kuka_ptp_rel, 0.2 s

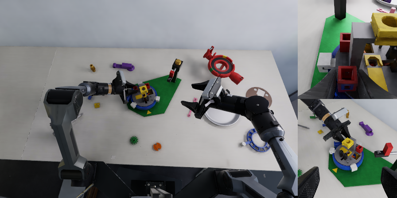R joints 0 71 -47 67 51 -91, 283 -115 278, 42 76 -50, 87 -49 -1, 79. L joints 0 128 -63 91 -56 -37, 412 122 62, 29 -82 -49, -94 -33 1, 25. Camera -17 24 871, 42 2 -91, 5 -100 0

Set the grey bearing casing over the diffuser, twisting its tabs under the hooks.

R: GRIP(79.5)
L: PTP_REL {A1 0.16, A2 0.12, A3 -0.10, A4 -0.26, A5 -0.30, A6 0.12}
L: GRIP(33.0)
